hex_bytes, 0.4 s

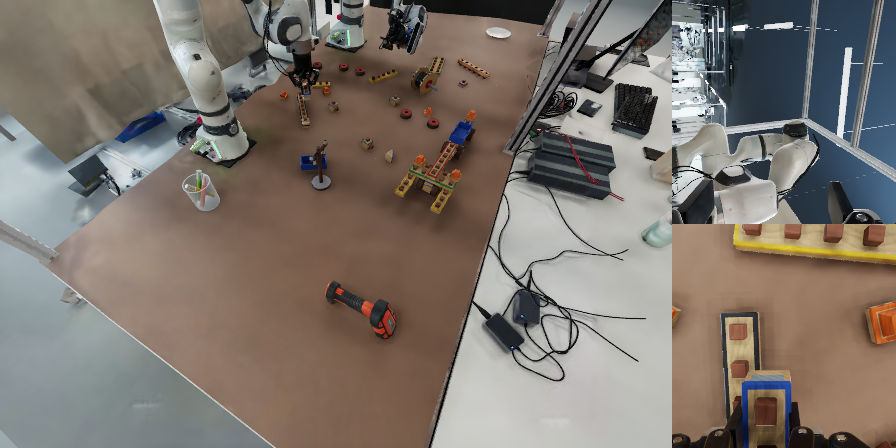R -149 703 1214, 0 100 1, 98 0 18, 32. L 199 492 1327, -55 -48 -68, 30 -88 38, 80. Camera 765, -1 83 56, 100 2 0

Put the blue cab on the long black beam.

85A756805800800800FFC800800800800800800198
